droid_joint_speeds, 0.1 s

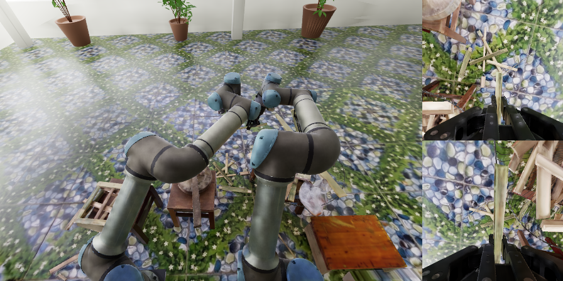R joints 78 -55 65 -94 -74 -112, 730 -226 387, -5 29 -96, -99 -16 0, 14. L joints 52 -42 42 -94 -94 43, 717 -144 397, 1 -9 -100, 99 16 0, 11. Camera -84 -8 1150, 69 0 -73, -3 -100 -3

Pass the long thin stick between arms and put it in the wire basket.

[0.00, 0.00, 0.00, 0.00, 0.00, 0.00, 1.00, 0.00, 0.00, 0.00, 0.00, 0.00, 0.00, 0.96]
